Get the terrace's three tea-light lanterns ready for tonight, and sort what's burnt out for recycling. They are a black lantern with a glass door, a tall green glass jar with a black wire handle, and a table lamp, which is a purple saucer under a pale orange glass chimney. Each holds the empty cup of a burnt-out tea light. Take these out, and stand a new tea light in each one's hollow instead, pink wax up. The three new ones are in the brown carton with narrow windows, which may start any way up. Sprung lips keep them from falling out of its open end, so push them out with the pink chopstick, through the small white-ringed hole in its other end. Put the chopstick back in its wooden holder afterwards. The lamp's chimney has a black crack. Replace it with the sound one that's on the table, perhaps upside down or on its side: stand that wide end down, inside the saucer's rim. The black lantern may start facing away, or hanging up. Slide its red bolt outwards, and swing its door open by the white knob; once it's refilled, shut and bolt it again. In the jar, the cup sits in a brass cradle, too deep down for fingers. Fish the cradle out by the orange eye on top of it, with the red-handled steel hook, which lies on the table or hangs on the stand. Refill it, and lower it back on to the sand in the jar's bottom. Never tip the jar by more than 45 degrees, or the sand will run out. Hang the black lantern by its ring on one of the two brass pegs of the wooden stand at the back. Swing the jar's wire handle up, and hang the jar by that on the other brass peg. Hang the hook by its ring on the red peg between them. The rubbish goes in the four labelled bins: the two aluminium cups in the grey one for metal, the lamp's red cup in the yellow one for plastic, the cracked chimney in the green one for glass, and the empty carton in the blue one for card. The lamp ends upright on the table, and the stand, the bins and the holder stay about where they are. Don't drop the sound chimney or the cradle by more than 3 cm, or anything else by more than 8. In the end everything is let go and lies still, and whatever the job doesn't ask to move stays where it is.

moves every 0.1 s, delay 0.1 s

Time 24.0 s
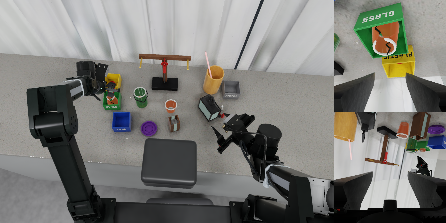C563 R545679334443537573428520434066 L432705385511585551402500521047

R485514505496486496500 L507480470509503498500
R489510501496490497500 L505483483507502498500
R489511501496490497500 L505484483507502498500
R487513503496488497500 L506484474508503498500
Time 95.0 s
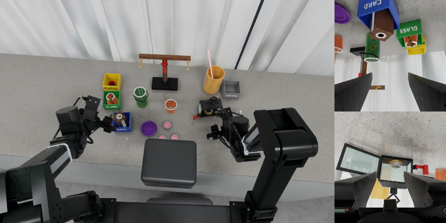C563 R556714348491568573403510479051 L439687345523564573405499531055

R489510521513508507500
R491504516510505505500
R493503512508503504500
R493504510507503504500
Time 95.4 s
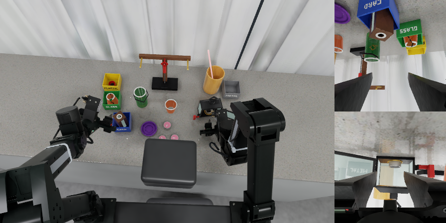C563 R552719354495557582401506490051 L439687345523564573405499531055

R493505508506503504500
R494504507505502503500
R496503506504501503500
R496503505504501502500
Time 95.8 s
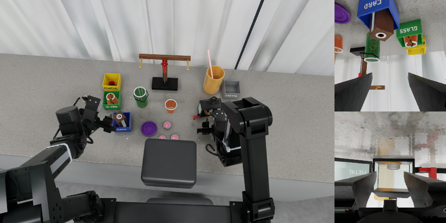C563 R551722357497552585400503495051 L439687345523564573405499531055

R495503505504501502500
R495503505503501502500
R496501504503501502500
R497500501
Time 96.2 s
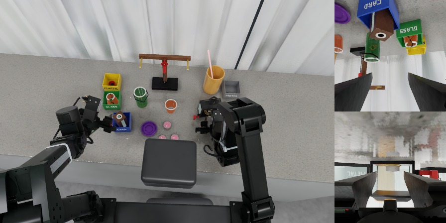C563 R550724359499549587400502497051 L439687345523564573405499531055

R498499500
R498499500
R498499500
R498499500
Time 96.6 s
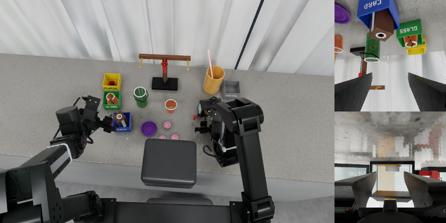C563 R550724359499548588400501498051 L439687345523564573405499531055

R498499500
hold
hold
hold
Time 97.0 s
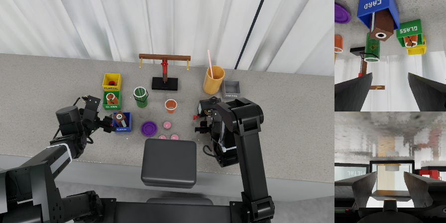C563 R550724359499547588400501498051 L439687345523564573405499531055

hold
hold
R500501509
R499503518500499500500
R500505521
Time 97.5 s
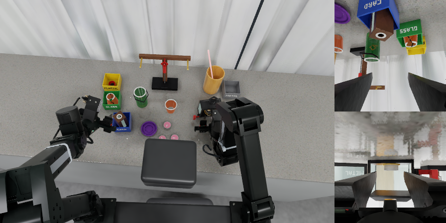C563 R549723362498547588400500497051 L439687345523564573405499531055

R500506517
R499506516
R499506516
R501506509
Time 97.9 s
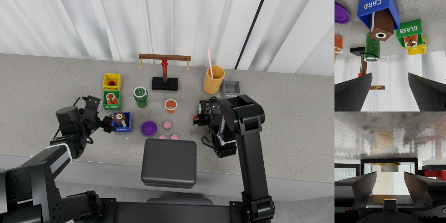C563 R548724369497546589400499497051 L439687345523564573405499531055

R501504503
R500503500499499499475
R500502500499499499475
R501502500499500499486
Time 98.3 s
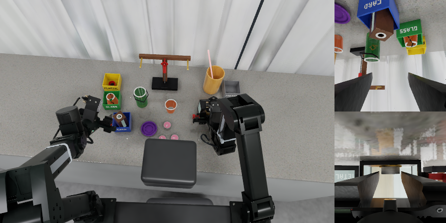C563 R548725371497547588400500497037 L439687345523564573405499531055

R501502500499500499494
R501501500499500499494
R501502499499500499494
R501502499499500500504
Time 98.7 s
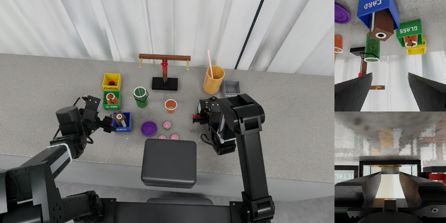C563 R548725371497547588400500497034 L439687345523564573405499531055

hold
R501494499
R501486499
R500488500
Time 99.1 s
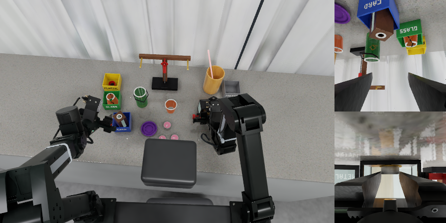C563 R548725370497549587400500497034 L439687345523564573405499531055

R499491503
R500495491
R500494480
R500491476504500501500
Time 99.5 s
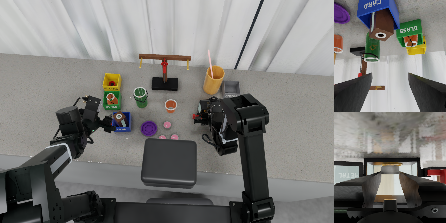C563 R549724367497551586400501497034 L439687345523564573405499531055

R500488477505500501500
R504483479503499499500
R507479482501498498500
R511466491497495494500
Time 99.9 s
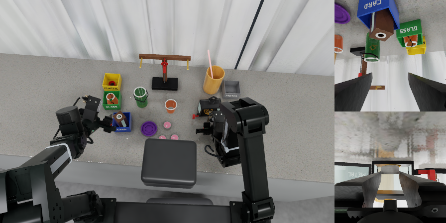C563 R551722356497552585400502496033 L439687345523564573405499531055

R514458496491492491500
R515461499488489489500
R516473496484488489500
R516487501483487490500
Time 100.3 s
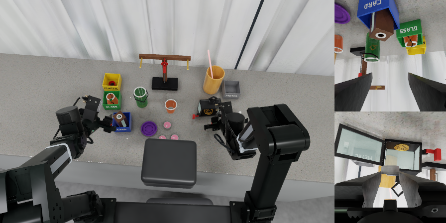C563 R557707355496561579402512486033 L439687345523564573405499531055

R516494508484486491500
R516500517484485493500
R516499525485484494500
R514501530487486497500
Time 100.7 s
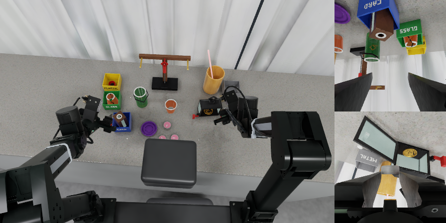C563 R564704360492577564407517467033 L439687345523564573405499531055

R511503530489487499500
R510503532490488500500
R509503534492489500500
R508505534493490501500
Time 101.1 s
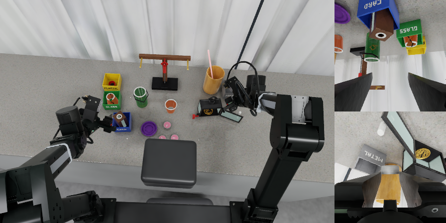C563 R570705373485585550413513452033 L439687345523564573405499531055

R508506533493490502500
R504503521496494502500
R503504521496494503500
R504506531496493504500
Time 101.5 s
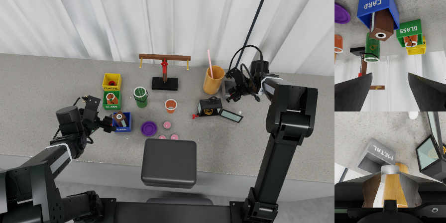C563 R573708384480589541418508443033 L439687345523564573405499531055

R507507534496493503500
R503505518497495502500
R499510511498496502500
R499513512499497503500
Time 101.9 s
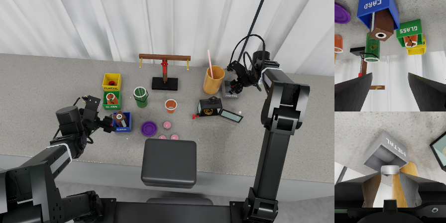C563 R576710393476591535422503438033 L439687345523564573405499531055

R500515513499497503500
R499509508
R498507505
R497507504
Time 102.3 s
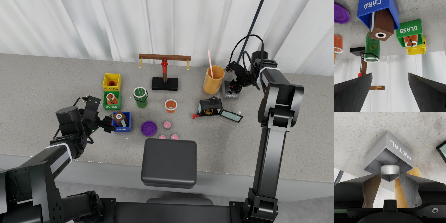C563 R577715396474591531423500436033 L439687345523564573405499531055

R497508505
R496508505
R496508505
R496509504
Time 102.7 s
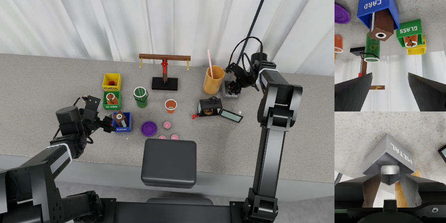C563 R577718396474591531423500436033 L439687345523564573405499531055

R496508504
R496506505
R496503505
R495501504
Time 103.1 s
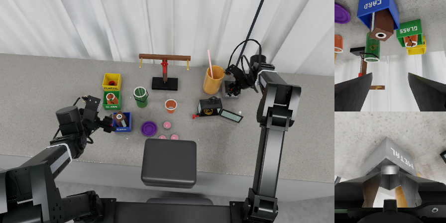C563 R577721396474591531423500436033 L439687345523564573405499531055

R495499505
R495499505
R496499505
R497499504
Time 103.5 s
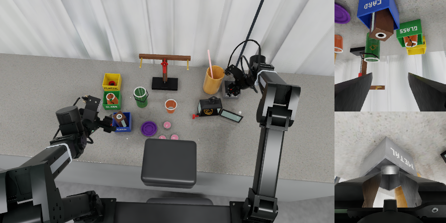C563 R576721396473591532424500435033 L439687345523564573405499531055

R498500502
hold
hold
hold
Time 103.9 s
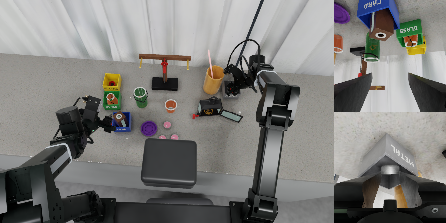C563 R576721397473590533424501435033 L439687345523564573405499531055

hold
hold
R500500500500500500515
R500500500500500500515
R502487498500500500510
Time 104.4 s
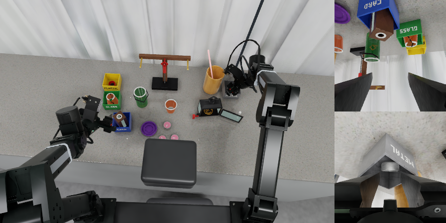C563 R576721397473590533424501435042 L439687345523564573405499531055

R505475495
R503465486502498502500
R501463479504496504500
R496469473506495506500
